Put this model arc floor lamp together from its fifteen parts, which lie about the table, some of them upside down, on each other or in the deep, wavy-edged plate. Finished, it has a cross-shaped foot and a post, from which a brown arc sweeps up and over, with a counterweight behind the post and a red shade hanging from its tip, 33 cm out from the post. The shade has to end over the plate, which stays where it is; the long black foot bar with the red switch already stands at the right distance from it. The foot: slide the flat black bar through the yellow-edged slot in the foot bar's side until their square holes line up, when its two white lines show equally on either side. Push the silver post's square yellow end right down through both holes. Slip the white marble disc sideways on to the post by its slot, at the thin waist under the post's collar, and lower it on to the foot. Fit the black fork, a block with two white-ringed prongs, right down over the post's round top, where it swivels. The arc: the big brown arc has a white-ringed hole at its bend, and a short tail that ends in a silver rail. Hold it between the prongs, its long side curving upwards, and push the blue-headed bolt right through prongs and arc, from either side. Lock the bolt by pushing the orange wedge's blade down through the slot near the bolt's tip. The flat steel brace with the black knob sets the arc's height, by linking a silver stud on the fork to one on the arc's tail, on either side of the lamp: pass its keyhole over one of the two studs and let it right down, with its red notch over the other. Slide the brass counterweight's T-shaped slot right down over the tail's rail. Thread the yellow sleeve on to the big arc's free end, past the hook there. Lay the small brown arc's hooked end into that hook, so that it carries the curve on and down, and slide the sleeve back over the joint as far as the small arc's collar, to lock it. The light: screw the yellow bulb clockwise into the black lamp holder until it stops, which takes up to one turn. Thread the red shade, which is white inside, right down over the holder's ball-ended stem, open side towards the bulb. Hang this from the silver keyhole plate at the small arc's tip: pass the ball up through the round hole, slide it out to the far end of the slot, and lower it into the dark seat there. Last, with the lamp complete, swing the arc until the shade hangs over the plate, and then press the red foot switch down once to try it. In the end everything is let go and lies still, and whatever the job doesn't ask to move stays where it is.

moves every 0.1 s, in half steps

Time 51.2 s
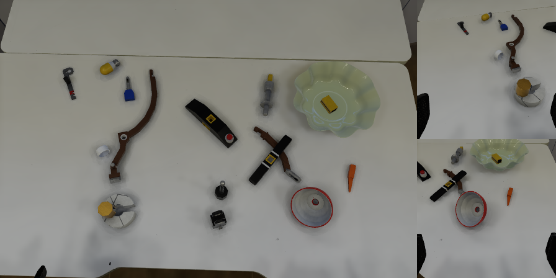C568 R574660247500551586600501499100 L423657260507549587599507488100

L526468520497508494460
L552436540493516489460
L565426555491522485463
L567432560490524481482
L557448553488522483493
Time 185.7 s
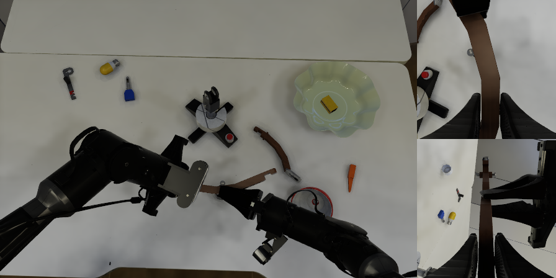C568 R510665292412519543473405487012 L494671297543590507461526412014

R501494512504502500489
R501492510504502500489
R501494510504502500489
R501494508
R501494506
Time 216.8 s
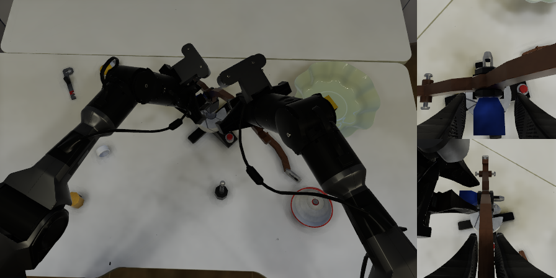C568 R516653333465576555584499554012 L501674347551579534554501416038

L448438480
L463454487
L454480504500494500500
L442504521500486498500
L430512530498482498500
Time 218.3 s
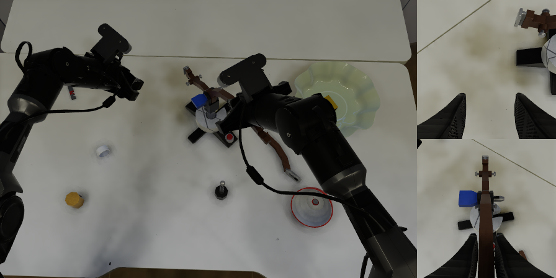C568 R516653334465576555584499554012 L463674359540581542574499432038

L435526538500486498500
L451520532500490498500
R506500505500494500490 L451522532500490498500
R513500509500488500490 L445524533500488498500
R517502511500482498490 L435530536498488498500
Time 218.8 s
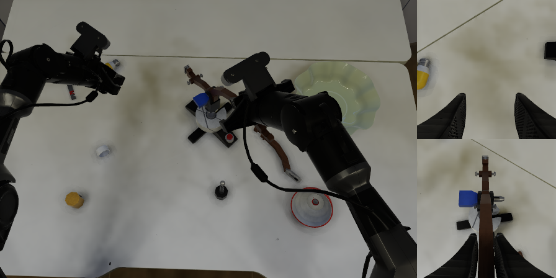C568 R518653334463576554582500557012 L449679364536582544580497440038

R509502507500486498490 L452524528500490498500
R507502507500484498490 L450526524500490498500
R509502509500482498490 L446528525498490498500
R511502511500480498490 L434534530498488500500
R507502507500484500490 L450526524498492500500
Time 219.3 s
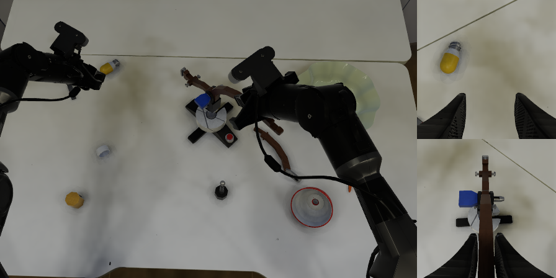C568 R520653336458576549576500565012 L436684369532583545585496447038

R507502507500484500490 L450530520498492500500
R507502509500482500490 L444534521498492500500
R509502511500480498490 L434540522498490500500
R507502507500486498490 L447532517498492500500
R507502507500486498490 L447532519498492502500
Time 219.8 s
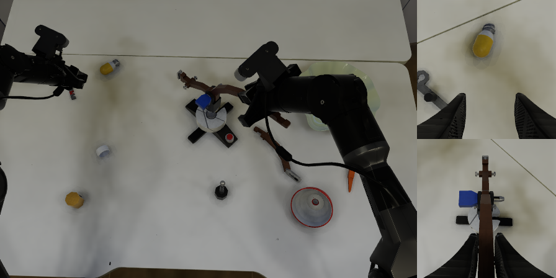C568 R521653338453576545568499573012 L424691372528584546589496454038

R507502509500484500490 L444536521498492502500
R507502511500480500490 L440540521498492502500
R507502509500484500490 L449536514498494502500
R503502506500490500490 L455534514498494504500
L463530513501496506500
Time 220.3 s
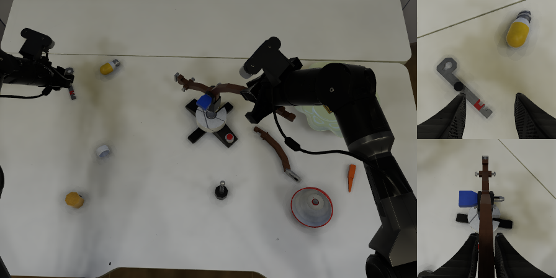C568 R522653339449576540562500579012 L413697375524585546591497459038

L469528515501496506500
L473526514
L473522516502496504500
L475518516502496504500
L479514516504496504500
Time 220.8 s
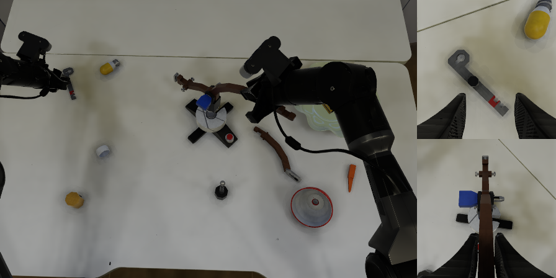C568 R522653339449576540561500579012 L409701376521586545592498460038

L481514514504496504500
L483514514
L481516514
L485512513
L491508511
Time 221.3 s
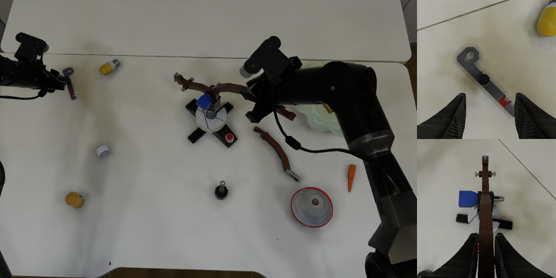C568 R522653340448576540561500579012 L406703377520586546593499462038

L495504508
L497504508
L497504508
L497504508
L497504508
L499502506
hold
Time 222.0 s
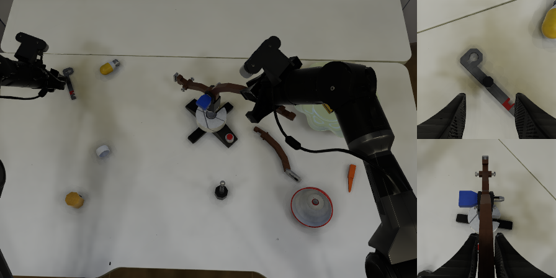C568 R522653340448576540561500579012 L406703378519586547593500462038

hold
hold
hold
L505516510
L508530517
L507530515
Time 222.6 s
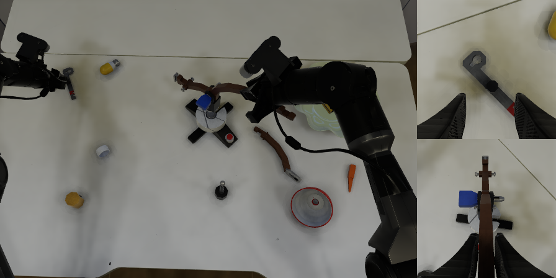C568 R522653340448576540561500579012 L405705379519586548593500462038

L509530513
L513524513
L513520515
L513518511
L511514509
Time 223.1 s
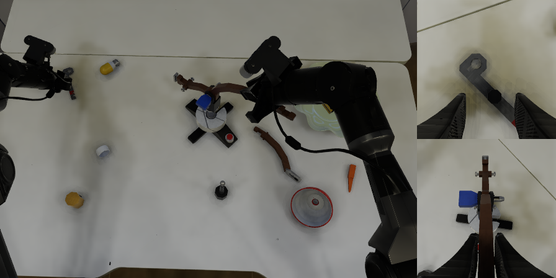C568 R522653340448576540561500579012 L406711382519586547592500462038

L511514507
L509514509
L509514509
L509512507
L508506503
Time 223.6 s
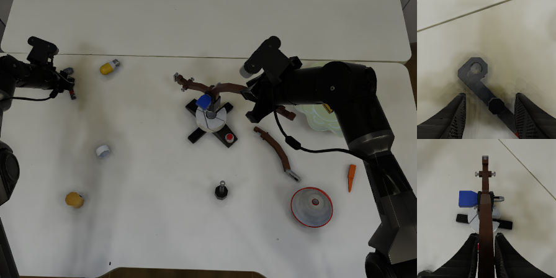C568 R522653340448576540561500579012 L407714383519586548593500462038

L508502501
L508500499
L508500499
L506500499
hold
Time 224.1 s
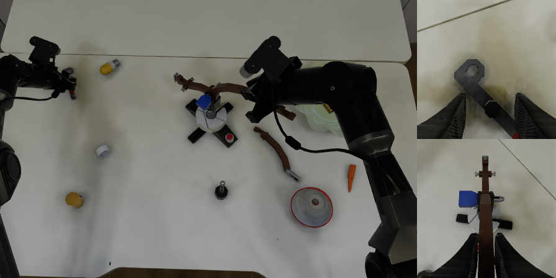C568 R522653340448576540561500579012 L407714384519586548593500462038

hold
hold
hold
L500498500500500500462
L500500500500500500462
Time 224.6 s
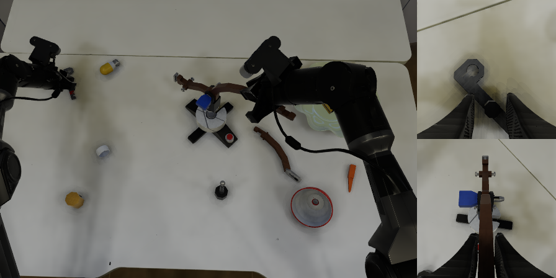C568 R522653340448576540561500579012 L407714384519586547593500462018

L500498500500500500477
L500500498500500500490
L500500498500500500490
L500500498500500500490
L500490498
L500478498
L502458498
L502438498
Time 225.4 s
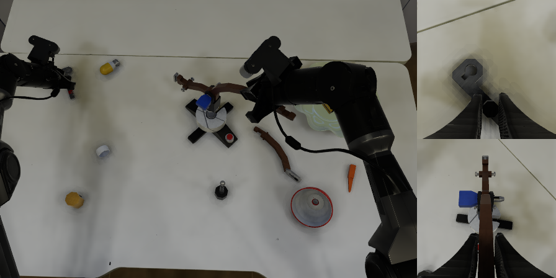C568 R522653340448576540561500579012 L407713383519586547593500463011

L502446500
L502462500
L502482500
L502490498
L502490498
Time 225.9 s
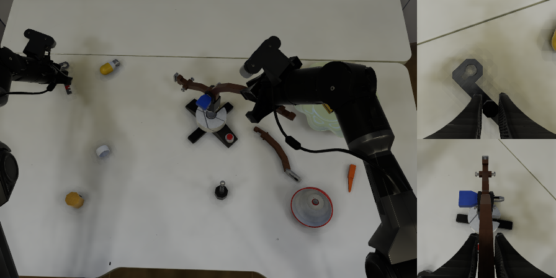C568 R522653340448576540561500579012 L407707383519586548593501463011

L502490500
L502492500
L500492500
L500494500
hold
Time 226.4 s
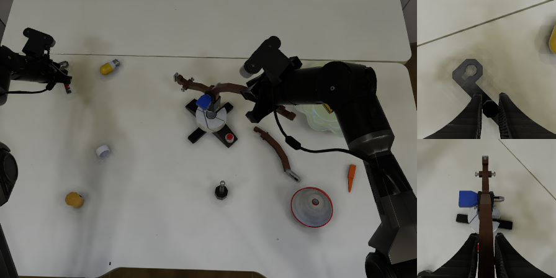C568 R522653340448576540561500579012 L407706383519586548593500463011

hold
hold
hold
R498498500498500498490 L506480481505502510490
R494496499495500494490 L513460465510504517490
R494496499 L509446463519510529490
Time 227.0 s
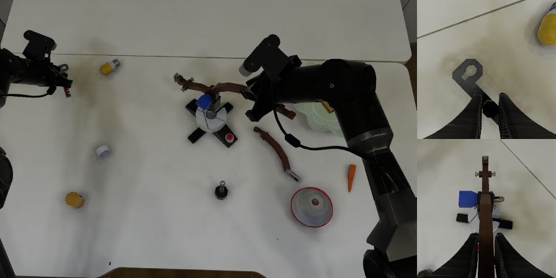C568 R522653340449577539561500579012 L409703379515586548592505462011

R496498498 L501444470525516536490
R496498498 L492450481526520542490
R496500498 L489458487524522542490
R496500496 L491460491524524542490
R496500496 L495462490524526540490
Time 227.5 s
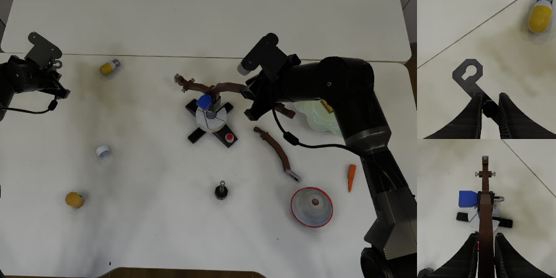C568 R522653340450577539561500579012 L409693374503582558582531453011

L499462494524528540490
L500462498521528538490
L502460502521528538490
L506460501521528538490
L510460503523530538490
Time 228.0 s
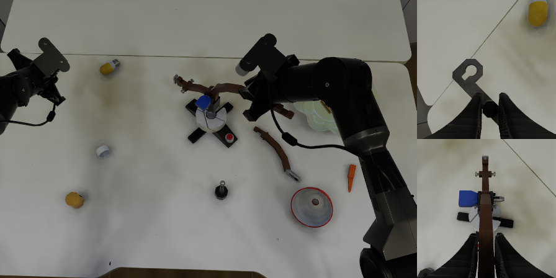C568 R521653340450578538561500579012 L410685371495572569558558443011

L514460503523530538490
L518462504521532536490
L520460504521532536490
L524460504521532536490
L528460504523532534490
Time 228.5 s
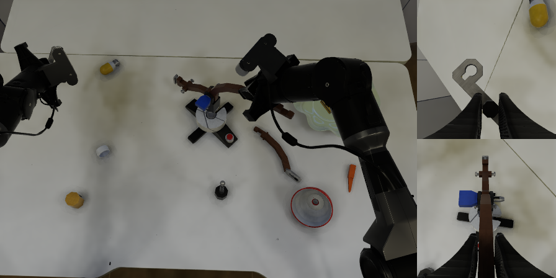C568 R521653340450578538561500579012 L413678371494562578528576442011

L534462503523534532490
L539464505523534532490
L543464504521534532490
L544464502521536532490
L548466498521536532490
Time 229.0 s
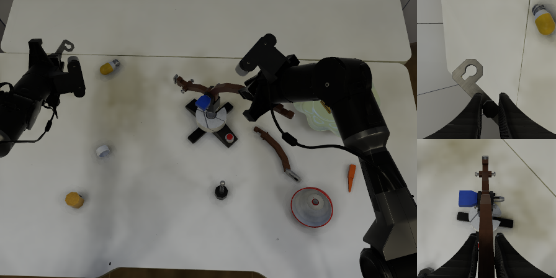C568 R521653340450578538561500579012 L419671371500552585501585448011

L552468498523536532490
L556470495523536532490
L556470495523536530490
L558472493522536526490
L561472491522538526490
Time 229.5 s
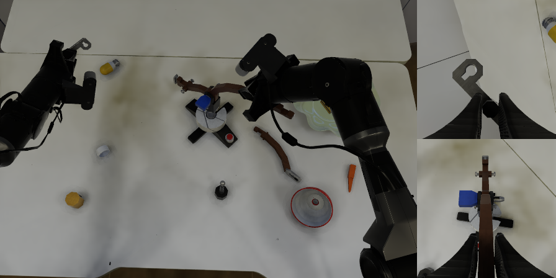C568 R521653340450578538561500579012 L431665370513541590468588464011

L565476488521540528490
L569480486521540528490
L573484482520540526490
L575486480520540524490
L576488475520542524490
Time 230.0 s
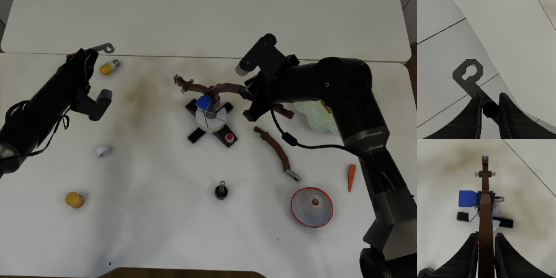C568 R521653340450578538561500579012 L444662367530535589445583486012

L576490473520542524490
L580496469520544522490
L581500467518544523490
L583504461518546521490
L583508459518546519490
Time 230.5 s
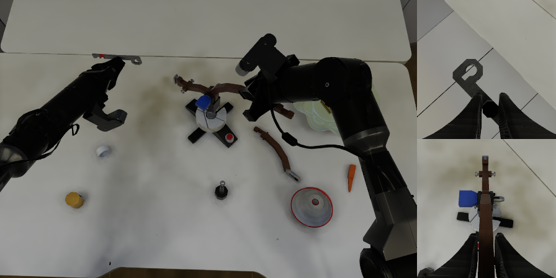C568 R521653340450578538561500579012 L457661361547531582433574510012

L584516455515546517490
L584524453511546515490
L563526464507534509490
L561536465503534508490
L565544462501534506490
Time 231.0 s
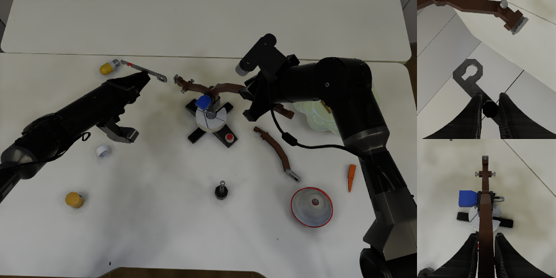C568 R521653340450578538561500579012 L472664353566530569433565535012

L563544462499532506490
L563552462494532503490
L561558465490528499490
L559560467488526497490
L546544476490520497490
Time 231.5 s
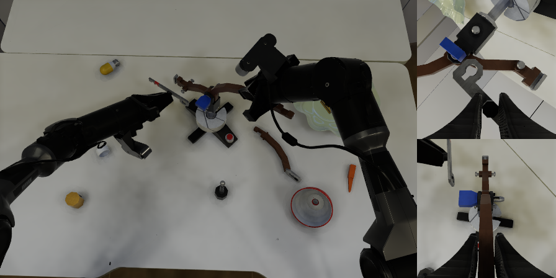C568 R521653340450578538561500579012 L484674346576535554438565544012

L539536491492514495490
L534530503492508495490
L531530507492506495490
L527528506494506495490
L523524506494504495490
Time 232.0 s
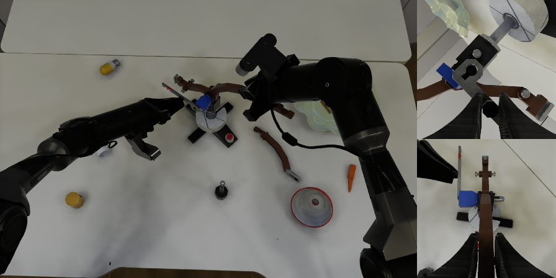C568 R522653340450578539561499579012 L489679347579537549441567545012

L520522504494504495490
L518520504494504495490
L520520504494504495490
L518518504495502494490
L516516503496502496490
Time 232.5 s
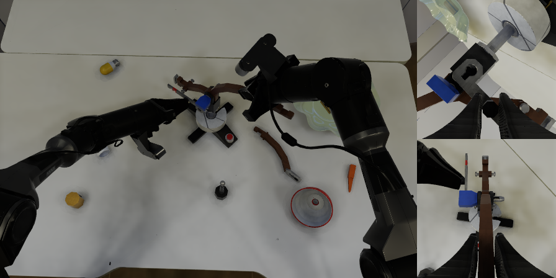C568 R521653340451578539561500579012 L492682348580537548442569544012

L512512501
L508506501
L504506502
L504508500
L504506500
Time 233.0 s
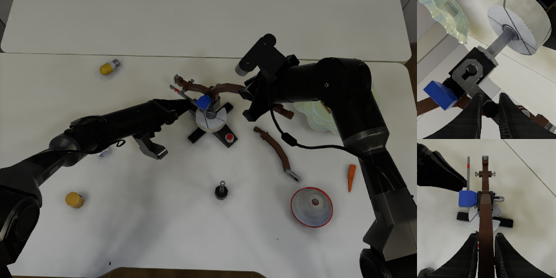C568 R521653340450578539561499579012 L492684348580537547442569543012

hold
hold
hold
hold
hold
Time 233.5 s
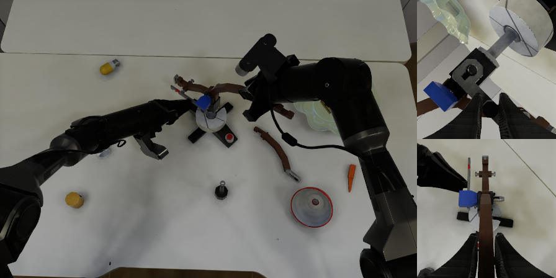C568 R522653340450578538561500579012 L493684348580537547443570543012

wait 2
R504500500502500502490 L498502498
R508502499504500504490 L497504494502502500490
R506500501 L497504492
L495506492
L493508493
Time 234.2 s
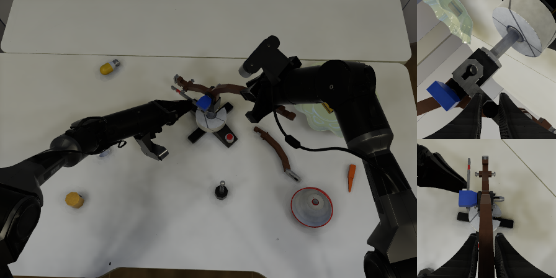C568 R522653339449577539561500580012 L493683347581535546444570544012

L494508495
L494506497
L494504499
L494504499
L496504498
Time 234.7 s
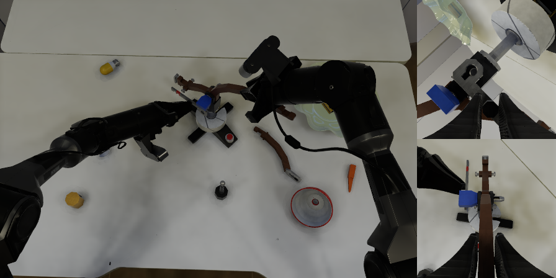C568 R522653339449577539561500579012 L493684347581536546444570544012

L496502498
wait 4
L500498504
L503500506
L505500510
L507498511
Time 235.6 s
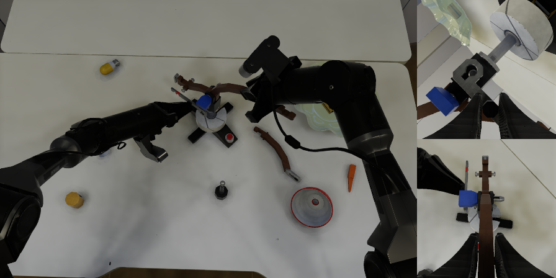C568 R522653339449576539561500579012 L493684347581536546444570544012

L507500513
L507504511
L507506511
L509508511
L507508509
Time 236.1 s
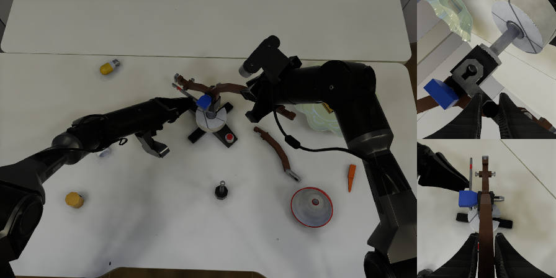C568 R522653340449576540561500579012 L494683349581534547445570545012

L506510505
L504510502
L504510502
L504510502
L504510502
L504508500
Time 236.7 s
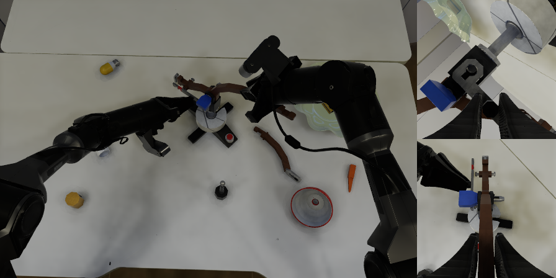C568 R522653340449576540561500579012 L494683350581535547444570544012

L504506500
hold
hold
hold
hold
L500498498
L502496498
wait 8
L500498500
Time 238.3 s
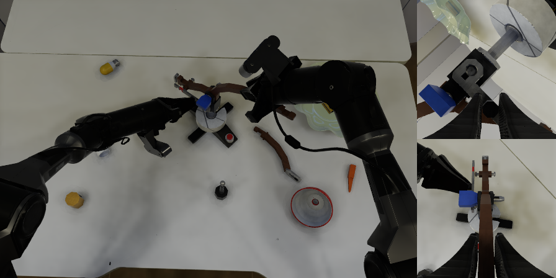C568 R522653340449576540561500579012 L495684349581536546444570544012

L502498502
L504500504
L505498506
L507498509
L505500510
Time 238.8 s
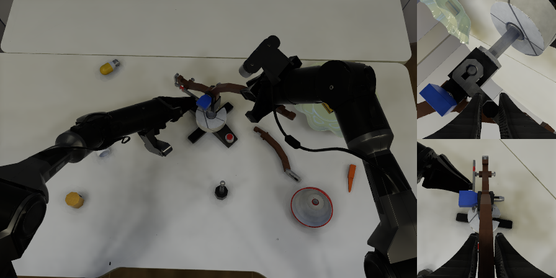C568 R522653340449576540561499579012 L495684350581537546443570544012

L507500509
L507500509
L507500507
L505500506
L504500504
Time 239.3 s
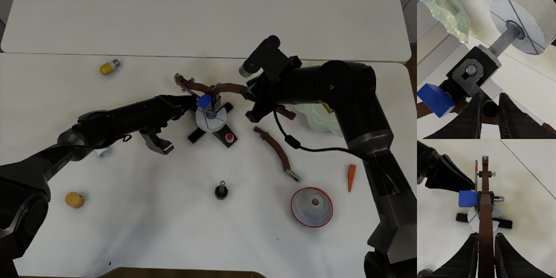C568 R522653340449576540561499579012 L496684351581537546443569544012

L502500504
L502500504
hold
L502504502
hold
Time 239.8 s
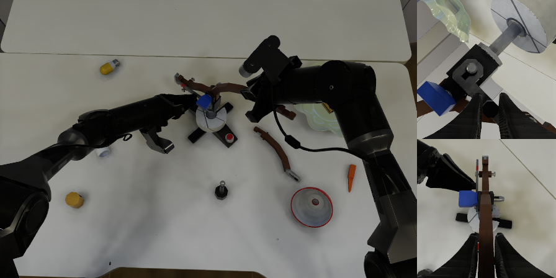C568 R522653340449576540561499579012 L496684351581536547443570544012

hold
hold
hold
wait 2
L500500500500502500509
L500502500
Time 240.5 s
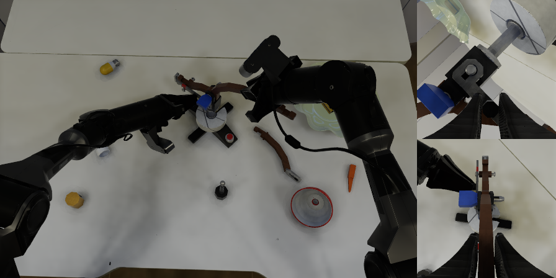C568 R522653340449576540561499579012 L496684351581536546444570544012

L498506500
L498508500498500498500
L498508502
L496508502
L496510502
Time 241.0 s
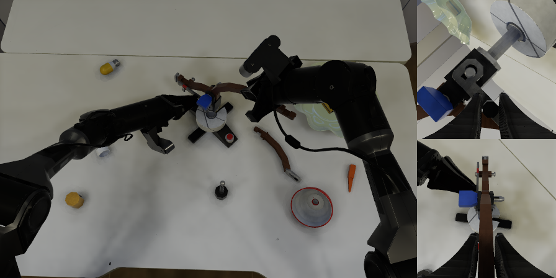C568 R523653340449576540561499579012 L497685351582536545445571544012

L496512502
L496514502498498498500
L496516502
L496516502
L496516500
